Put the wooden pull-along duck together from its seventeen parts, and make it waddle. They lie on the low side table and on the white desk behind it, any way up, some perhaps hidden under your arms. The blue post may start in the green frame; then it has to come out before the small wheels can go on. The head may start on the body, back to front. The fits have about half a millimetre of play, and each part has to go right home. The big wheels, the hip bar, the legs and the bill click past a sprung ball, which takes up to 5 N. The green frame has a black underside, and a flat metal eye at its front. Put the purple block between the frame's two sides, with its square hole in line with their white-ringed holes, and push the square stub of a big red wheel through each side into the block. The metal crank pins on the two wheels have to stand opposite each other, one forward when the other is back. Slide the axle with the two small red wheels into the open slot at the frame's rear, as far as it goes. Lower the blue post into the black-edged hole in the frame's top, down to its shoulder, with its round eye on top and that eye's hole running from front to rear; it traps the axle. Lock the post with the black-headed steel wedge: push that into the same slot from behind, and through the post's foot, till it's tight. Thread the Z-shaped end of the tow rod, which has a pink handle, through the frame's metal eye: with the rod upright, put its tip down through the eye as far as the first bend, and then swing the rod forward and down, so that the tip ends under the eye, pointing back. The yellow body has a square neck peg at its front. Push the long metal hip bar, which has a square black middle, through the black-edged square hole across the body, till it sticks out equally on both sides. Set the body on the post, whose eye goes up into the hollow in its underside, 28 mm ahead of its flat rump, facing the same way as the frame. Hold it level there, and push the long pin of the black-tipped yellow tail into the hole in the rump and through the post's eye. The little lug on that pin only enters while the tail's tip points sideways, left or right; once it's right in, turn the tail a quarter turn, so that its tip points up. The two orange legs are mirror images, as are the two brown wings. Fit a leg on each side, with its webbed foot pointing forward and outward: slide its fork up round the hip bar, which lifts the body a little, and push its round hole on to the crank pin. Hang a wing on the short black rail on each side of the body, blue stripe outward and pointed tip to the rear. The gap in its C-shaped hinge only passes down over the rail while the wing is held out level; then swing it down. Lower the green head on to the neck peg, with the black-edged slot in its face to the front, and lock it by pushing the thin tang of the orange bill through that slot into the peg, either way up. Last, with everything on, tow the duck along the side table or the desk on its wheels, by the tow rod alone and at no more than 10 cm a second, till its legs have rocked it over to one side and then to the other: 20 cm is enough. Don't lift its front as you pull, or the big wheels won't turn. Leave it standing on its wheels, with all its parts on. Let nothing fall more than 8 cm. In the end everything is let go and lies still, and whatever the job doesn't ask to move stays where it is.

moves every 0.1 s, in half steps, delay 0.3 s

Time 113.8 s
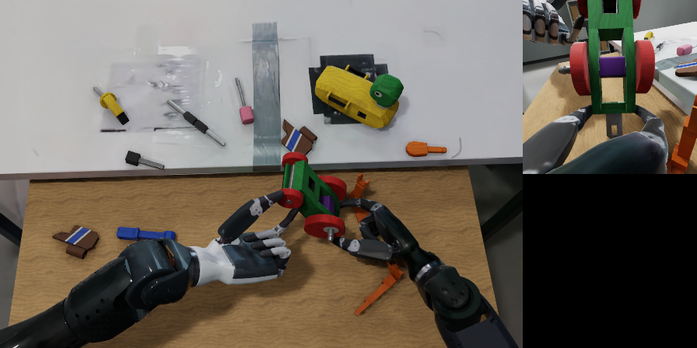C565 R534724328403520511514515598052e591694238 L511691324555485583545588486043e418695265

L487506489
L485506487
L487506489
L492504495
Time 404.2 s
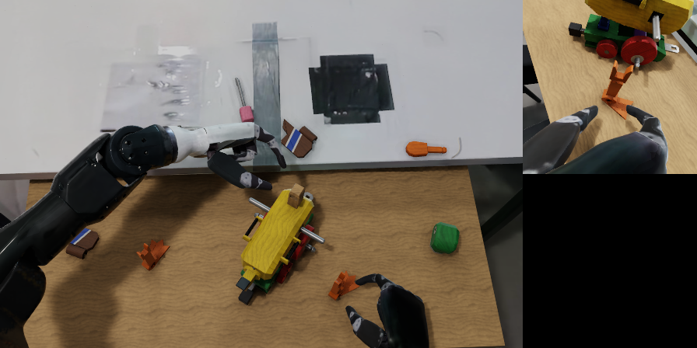C565 R540728298442572539541484590037e556707195 L507696338583525450550507587036e422670289

R502496506
R506500502
R508500501
R506500502
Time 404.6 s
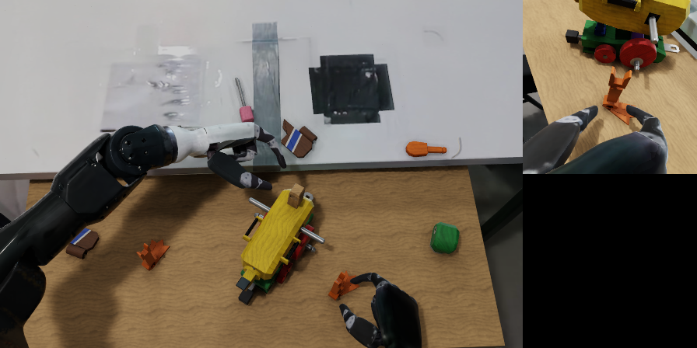C565 R538729299441571539545489589037e548708196 L507696338583525450550507587036e422670289

R504500504
R504498502
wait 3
R500498502 L506508498
L510514495
Re468500504 L512516493500502500500
R500500500e456500505 L515514493
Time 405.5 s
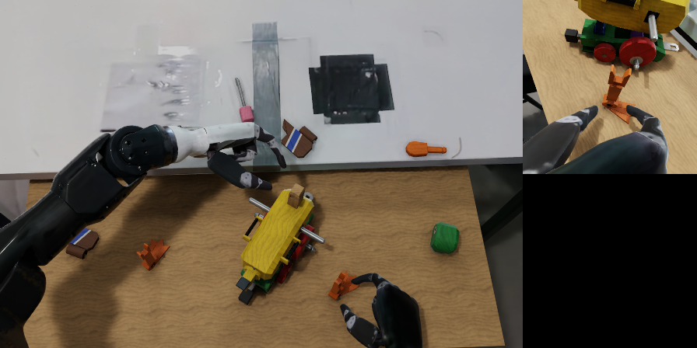C565 R538729299442571539546489588037e548708196 L507696338583526450550507587036e422670289

R494500500498500504500 L513516493
R496500498 L513516491498502500500
Re460498507 L513518491
Re454498508 L510514493
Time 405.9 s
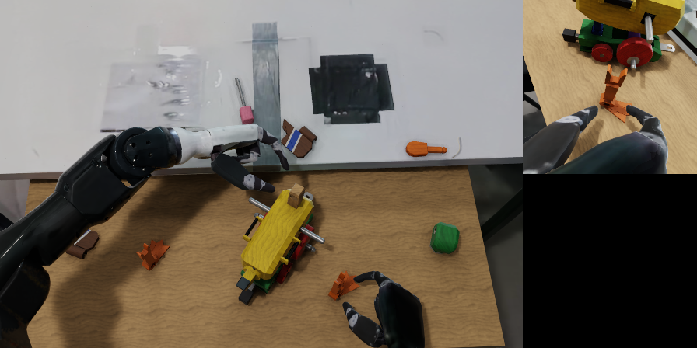C565 R539728300442571540546487588037e544708196 L508698338582527450550506586036e423670289

L506508496
L502506498
L502504498
L502504498
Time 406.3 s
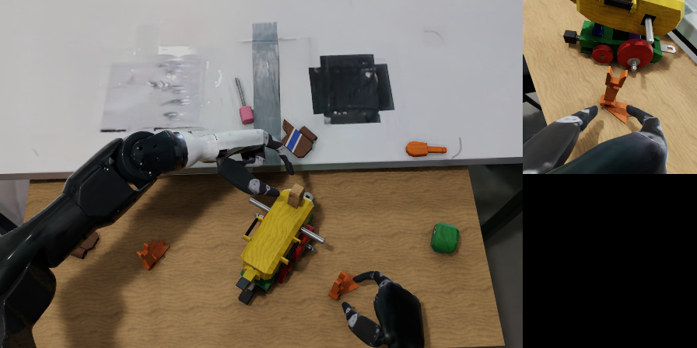C565 R539728300441570540546488588037e540708197 L510700337582527449551507586036e425671289

L502504498
hold
hold
hold
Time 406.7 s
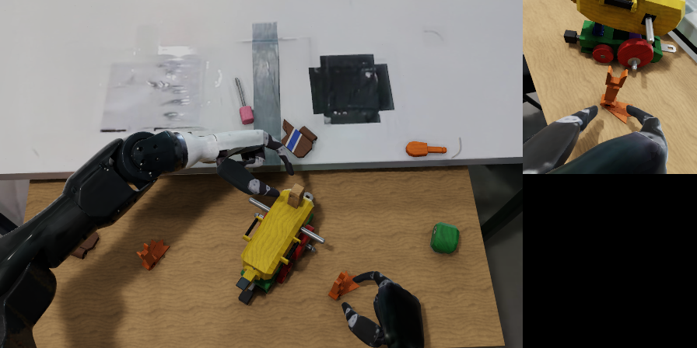C565 R539728300441571540545488588037e539708197 L510700337582526449551507586036e425671289

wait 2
R492512505500504502500 L510508495
R487522507500506502500 L515514491500502500500
R485522507500508502500 L517518487
R487516507 L515514489
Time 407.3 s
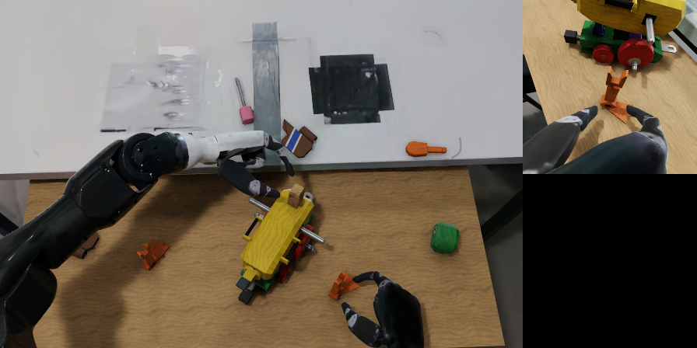C565 R538729300441571540546488588037e538708197 L510701337582526449551507586036e425672289

R487512507502504500500 L511510491
R488512507 L511508491
R488510507 L508508493
R490510507 L510506493
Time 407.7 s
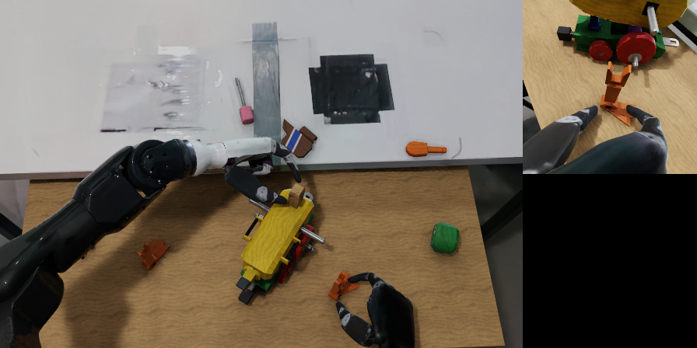C565 R537733301443571542550489586037e534707197 L513703335582526448552507585036e427673288

R491508509e487498507 L512504493
R492504507e488498505 L510502493
R496498506 L504502496
R502496504
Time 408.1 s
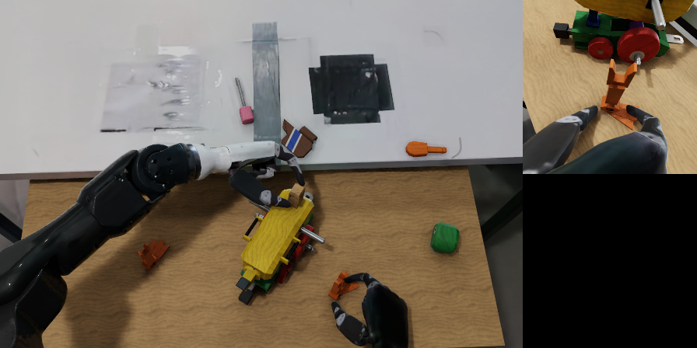C565 R535736301443571542550489586037e533707198 L514704334582526449552506585036e427674288

R502496504502502500460 L500502500500500502461
R502496504502502500460 L498502500500500502461
R502496504502502500482 L500500502500500502485
R502498502500502500481 L498500500500500500485
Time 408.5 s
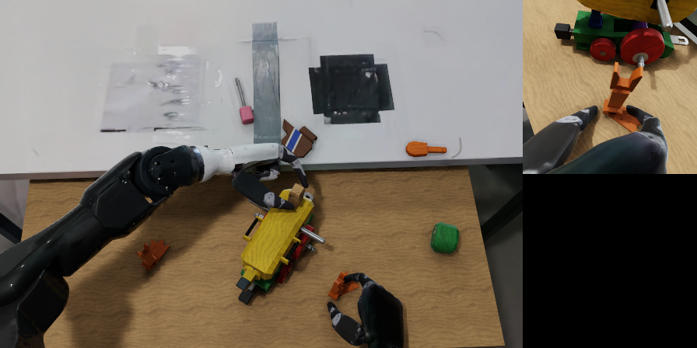C565 R534736301443571542550489586030e531707198 L515704333581526448552506585028e428674288

R500498502500502500481 L498500500500500500485
hold
hold
hold
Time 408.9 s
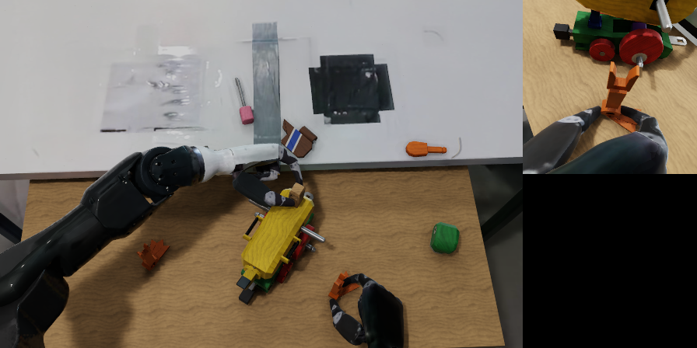C565 R534736302443571542550489586024e531707198 L515705333581526448552506585020e428675288

hold
R500488500 L496494496506500498490
R500474500 L491490493512500493490
R500472504500496500490 L489486487513500491490
R503478510500494500490 L487490485513500491490
R503488516500490500490 L487492485513500491490
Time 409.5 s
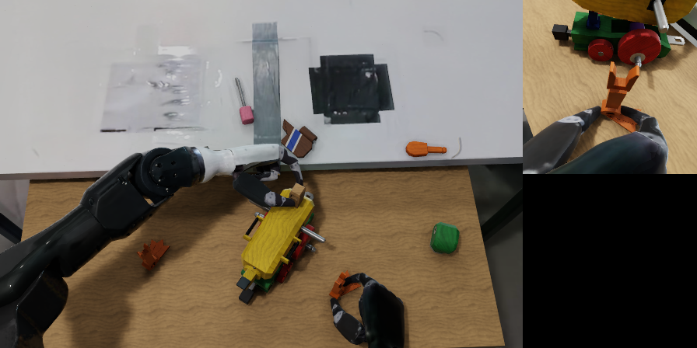C565 R535735302444571543551489585024e531707199 L515704333581527449552504585020e427675288

R502494520500488500490 L487492485513500489490
R504500522500488500490 L485492485513500491490
R502502524500486500490 L485492485511500491490
R502502524500486498490 L483496489508492493490
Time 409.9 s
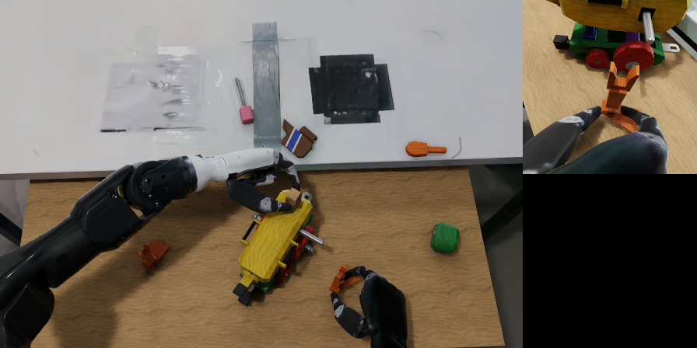C565 R534731304442571541547489587024e533707201 L514702330583527451552494585020e422677285

R502502524500486498490 L481498493504484498490
R502502524500484500490 L479500494502482498490
R502502526500484500490 L479498492502482498490
R504502526500486498490e523504534 L479500494500480500490
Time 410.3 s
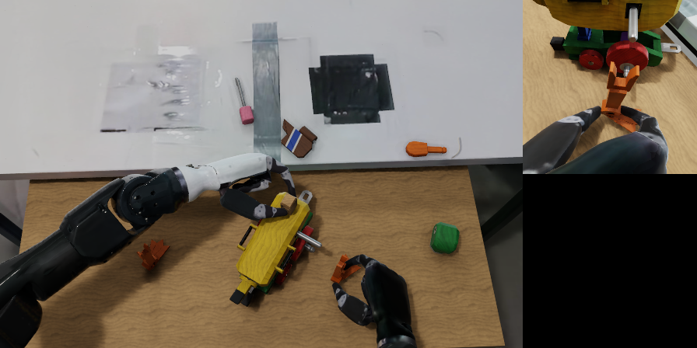C565 R535732308439571536541489591024e538709206 L512701328586526455549485586020e418680281

R502500526500486500490e519502535 L481500491500480500490
R502500526500486500490 L490500497496486500490
R504500526500486500490 L496500502492492501490
R504500524500486498490 L501506510488496503490
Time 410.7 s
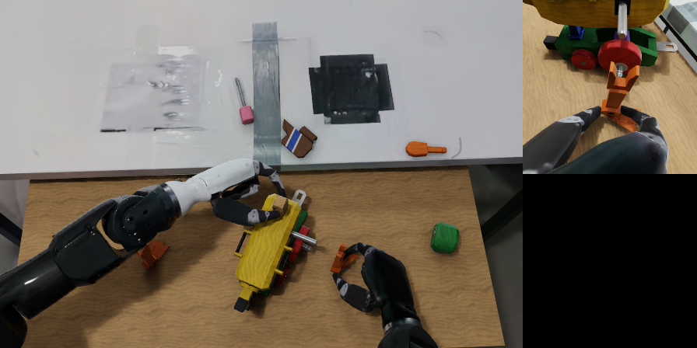C565 R535732313436571530533490594024e544710212 L509701327591527467537485592020e413682277

R504502524500486498490 L503510512486498505490
R501500516500490500490 L505512516486500505490
R502500506 L506508520486500505490
L506508520487500507490e510472529
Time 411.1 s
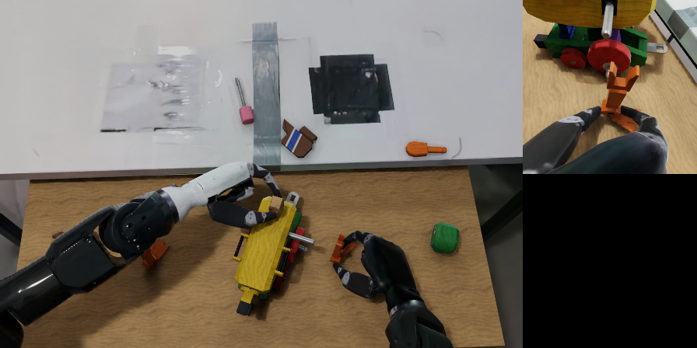C565 R535732317433570525525490596024e548710218 L507702327592526471533491594020e413683276

L507506517491500509490e508468529
L505502512496500506490
L505498512503500508490
L507498513505500510490
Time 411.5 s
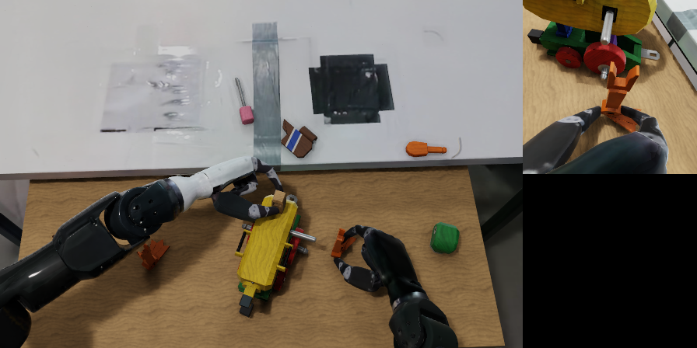C565 R535732319433570523522490597024e550710220 L509704330591526468533501594020e415680279

L509496517507500513490
L509496517507498513490e508462529
L505496514505498508490e504468522
L501498508
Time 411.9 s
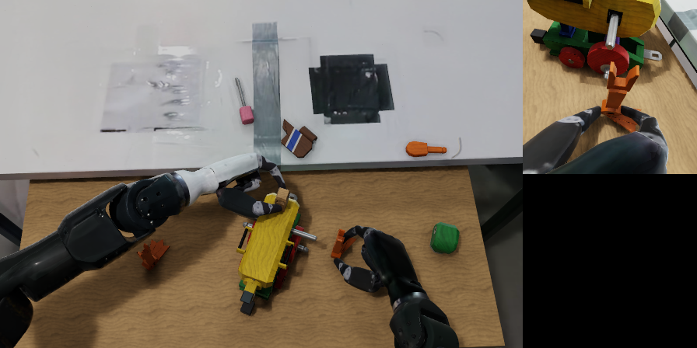C565 R535732319433570522522490597024e550710220 L510704331589531467533503594020e416677283

L498496506
L498498506
L496498506
L498498504
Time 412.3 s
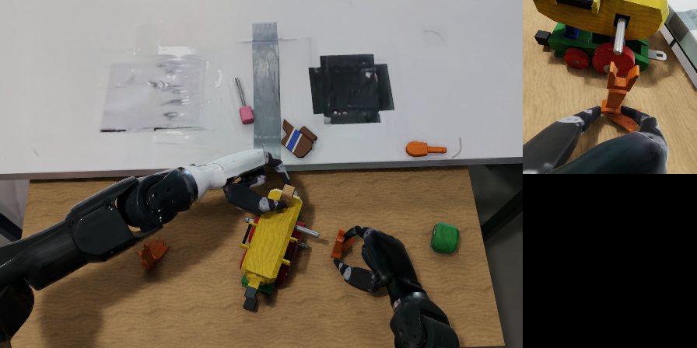C565 R535732318433570522521490597024e550710220 L511704332588535468533503594020e418673286

L498498504
L498498504
L498498502
hold
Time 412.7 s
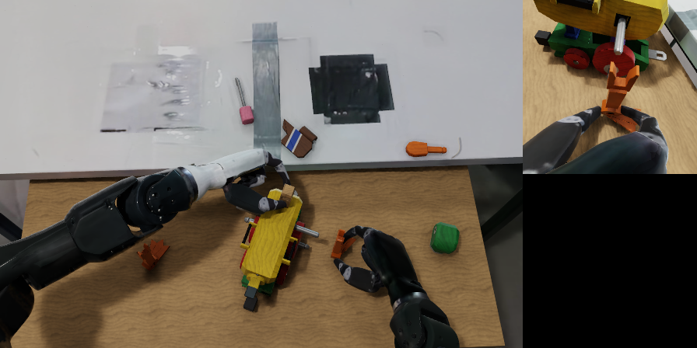C565 R535732318433570522521490597024e550710220 L511704333588535468533503594020e418673286

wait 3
R492506499498504500490 L502498498504502500490
R486510495498506500490 L502496496506504500490
R484510495498508500490 L502498496506504500490
R486508495498506500490 L502498494
R484502499 L502500496e493480509
R484498505 Le493474513
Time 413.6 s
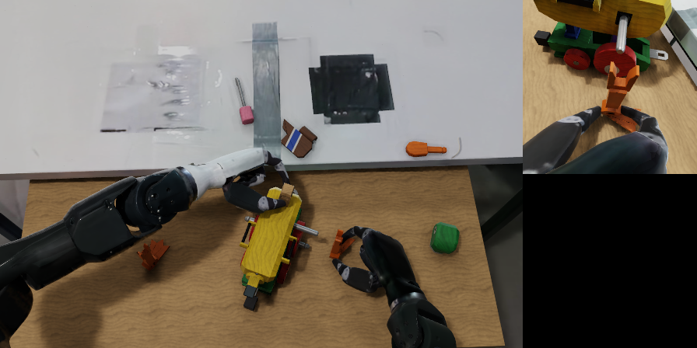C565 R534733318433571523523491597024e549710220 L511704333588536469533501594020e417672286

R483498509
R487498507
R490498505
R496498504 L500504498
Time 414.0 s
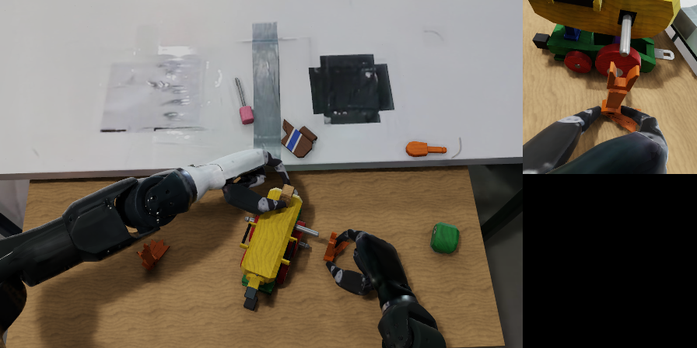C565 R532734318433571523524492597024e546710219 L511704332588536469534500594020e416670287

R498498504 L500504498
R498498504
hold
hold
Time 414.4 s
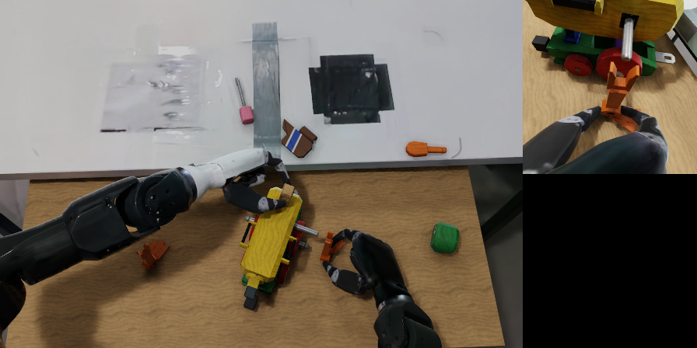C565 R531735318433571523524492597024e545710219 L511703333588536469534500594020e416669287

hold
hold
hold
R496500502504500500490
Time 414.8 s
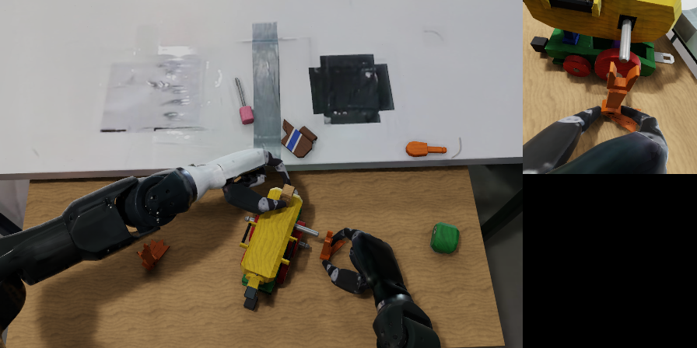C565 R531734318434571524525491596024e545710219 L511703332588536468534500594020e416669287

R494500504508502497490
R492502503508500495490
R488502503508500497490
R492504499
R496504496
R498502496
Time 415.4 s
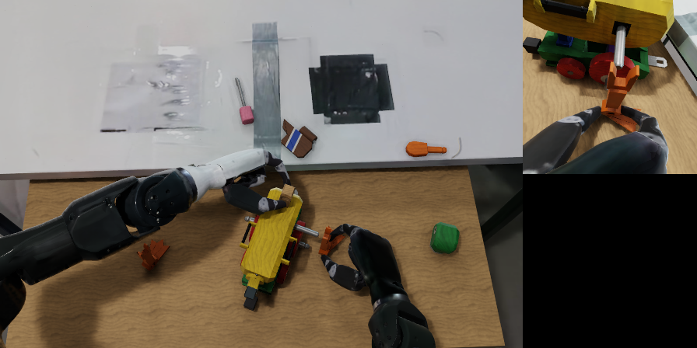C565 R530733320435571528526486595024e544710219 L511704332588536468534500594020e416669287

hold
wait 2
R498502496
R496504496500498498490
R498502498
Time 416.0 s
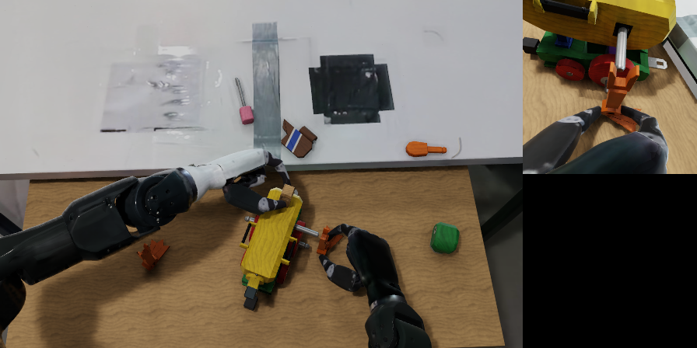C565 R529734320436571529527485595024e543710219 L511704332588536468534500594020e416669287

hold
hold
hold
R494500502
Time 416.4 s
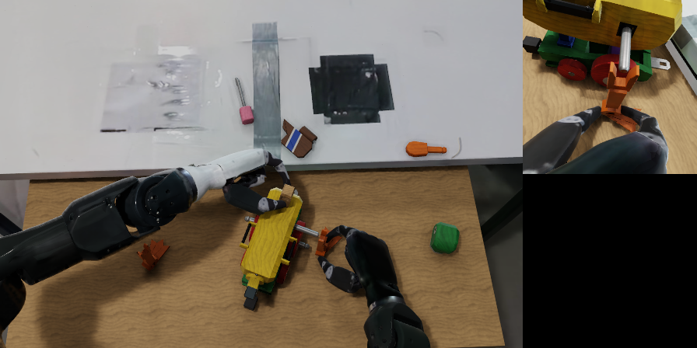C565 R529734320436571529526485595024e543710219 L511704332588536468534500594020e416669287

R490498507
R485498509
R485498507
R484498505
R480498506e504500504
R479498508e504500504 L502498498
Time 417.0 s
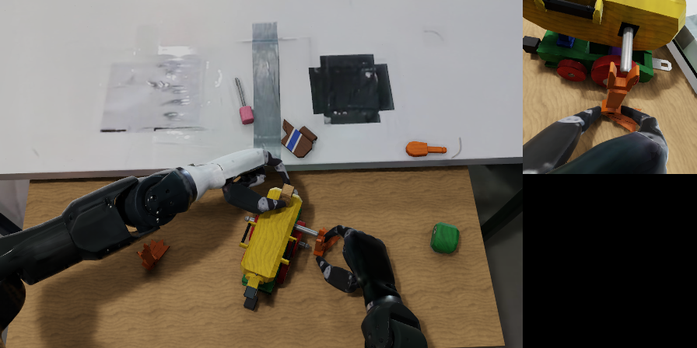C565 R528735320437572529526485595024e542710219 L511704333588536469534500594020e416669287

R479498508
R486498505
R492498505
R494498502
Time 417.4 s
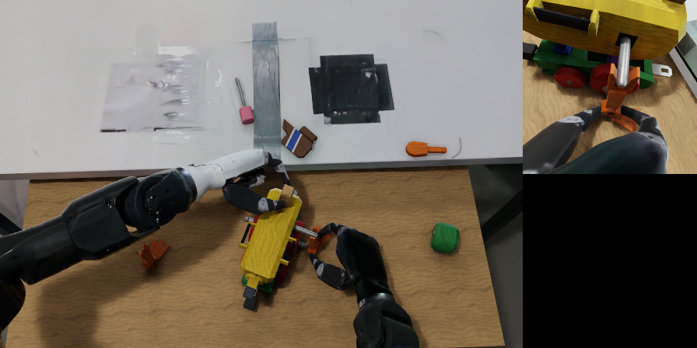C565 R525734321436572529525485595024e542709220 L511704332587537468534500594020e416669287

R496498502
R496498502
R496498502
R496498502
R496498502
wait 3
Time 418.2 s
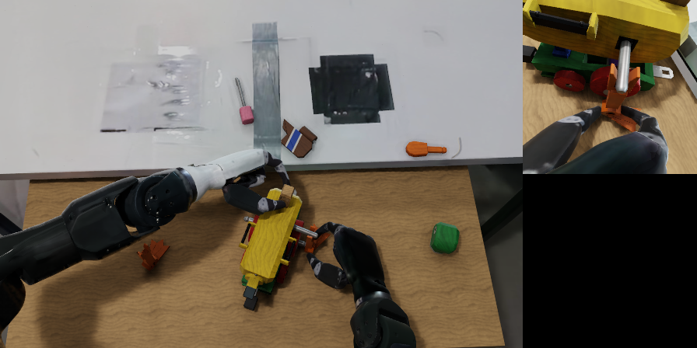C565 R524735322436572528525485596024e542709220 L511704332587537468534500594020e416669287

hold
R496498502502502500490
R490498505502504498490
R490498503
R490500501
R490502501
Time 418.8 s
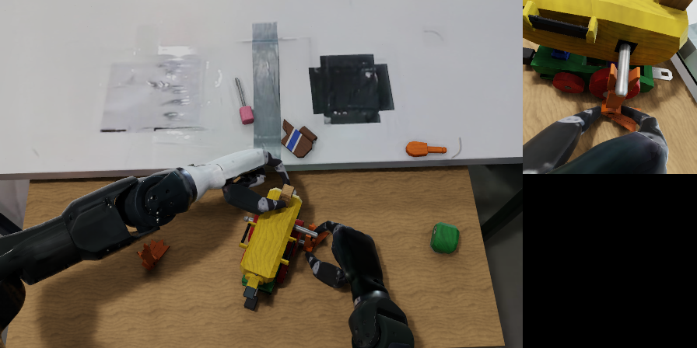C565 R523734322437572529526484595024e541709220 L511704332587537468534500594020e416669287

R488502501
R486500503
R488498503
R490498501
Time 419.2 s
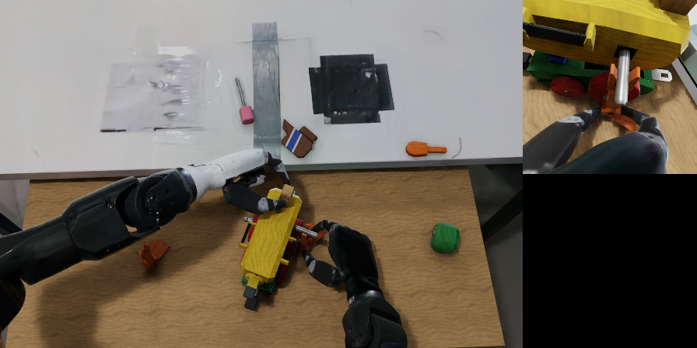C565 R522735323437572530527484595024e540709220 L511704332587537468534500594020e416669287

R494498500
R494498500
R496498500
R496498500
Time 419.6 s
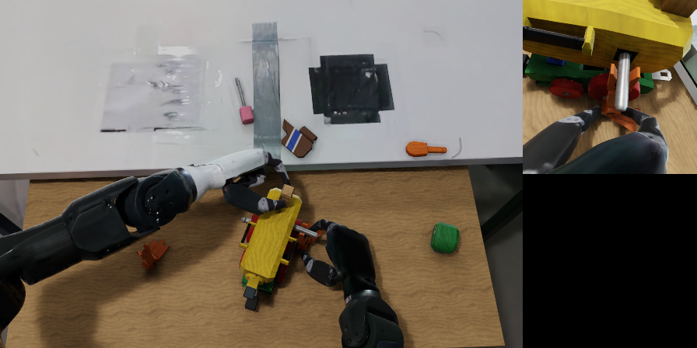C565 R521735323438572530527484595024e539709221 L511704332587537468534500594020e416669287

R496498500
hold
R494500500496498500490
R490500503
R492500503
R496500500
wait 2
R498500500500500500516
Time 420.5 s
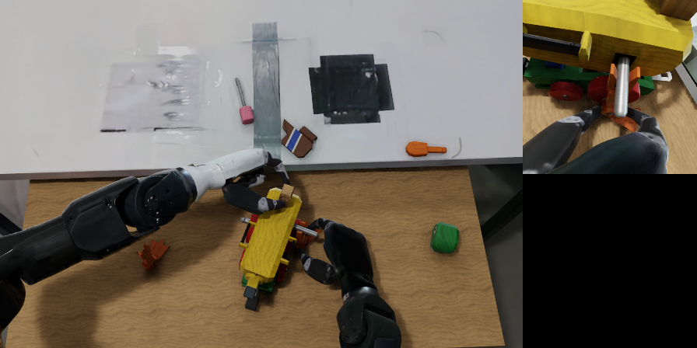C565 R520735323438573529527485595024e538709222 L511704332588537468534500594020e416669287

R498500500498500500516
R498500500500500500512
R504502500
R508504499
R508502499
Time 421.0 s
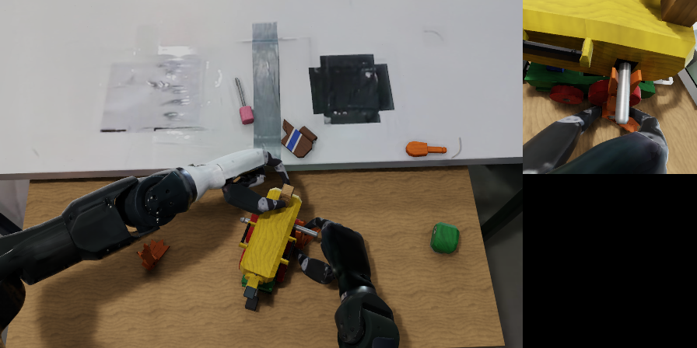C565 R519734323437572528526485595027e538709222 L511704332588537468534500594020e416669287

R518498495
R523494492
R525492492
R521498492
R517498493
R517496493
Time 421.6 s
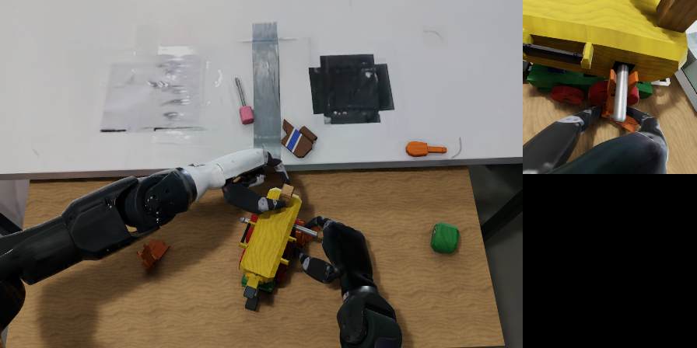C565 R520733323437572529526485595028e539709222 L511704332588537468534500594020e416669287

R519496492
R519496492
R515496493
R512498495
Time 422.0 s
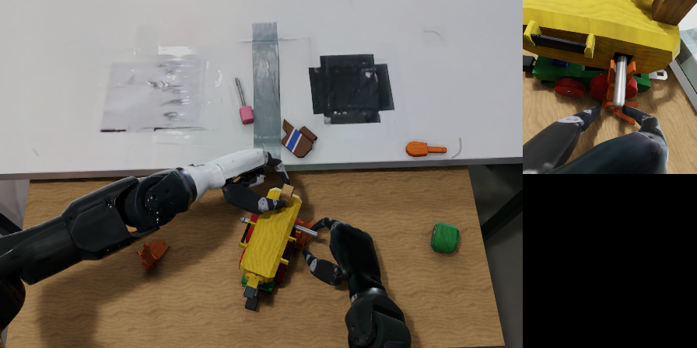C565 R523732322437572529526485595028e540709221 L511704332588537468534500594020e416669287

R508500495
R504502496
R504502498
R504502498
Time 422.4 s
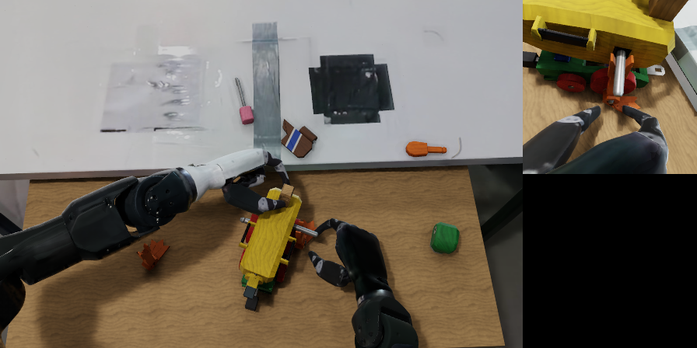C565 R525731322437572529526485595028e542709220 L511704332588537468534500594020e416669287

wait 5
L502500500500500500517
L500500500500500500517
L500500500500500500513
hold
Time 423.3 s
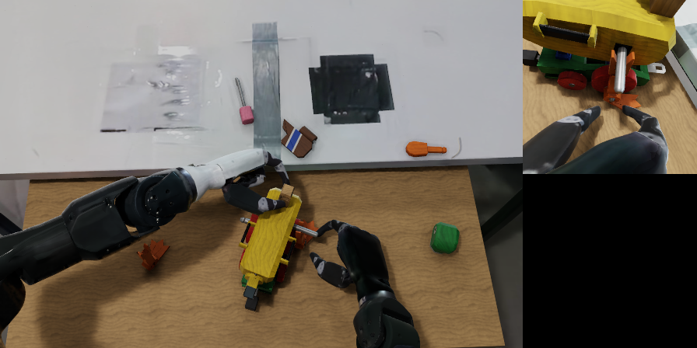C565 R525732321437572529527485595028e542709220 L511704332587537468534500594020e416669287

hold
hold
hold
L490496503
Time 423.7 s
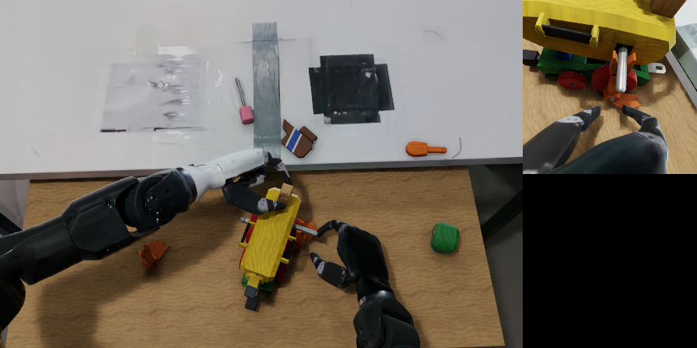C565 R525732321437572529526485595028e542709220 L511704332587537468534500594027e416669287

L482492505
L479490508
L485492507
L488492505e489474509
L488492505e489470511
L483490511
L483488513
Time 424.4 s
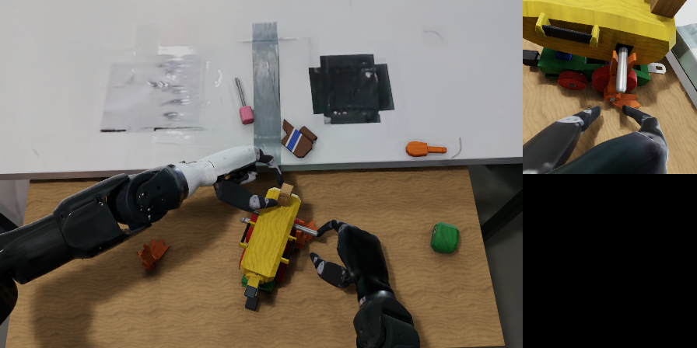C565 R525732321437572529526485595028e542709220 L508703333588537469533500594027e414668287

L485490509
L490496505
L496496504e496488504
L498496502e498488504
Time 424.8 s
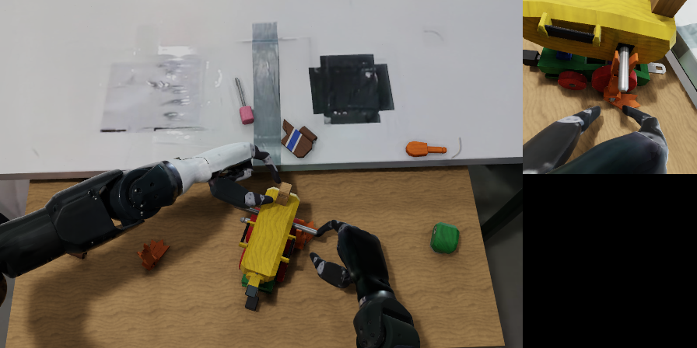C565 R525732321437572529526485595028e542709220 L506702334587537469534500594027e412664288

L498496504
L498496504
L498496502
hold
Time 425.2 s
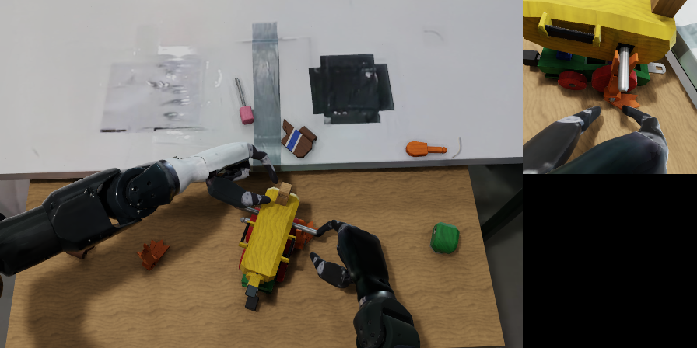C565 R525732321437572529526485595028e542709220 L505702334587537468534500594027e412663288

hold
hold
hold
hold
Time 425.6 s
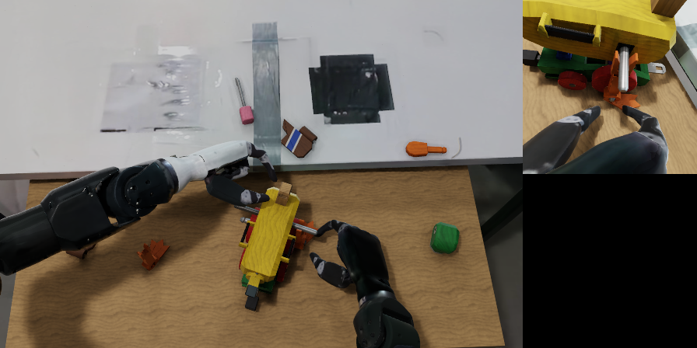C565 R525732321437572529526485595028e542709220 L505701335587537468534500594027e411662288

R520482502505498508500 L471496492502502500500
R543464507509496515500 L445492484502504498500
R565458509513498515500 L422492482502504498500
R557460512513498515506 L414498481502504500506
R539460513511498515506 L414498481504504500506
R527460512509496517500 L416498482504502500500
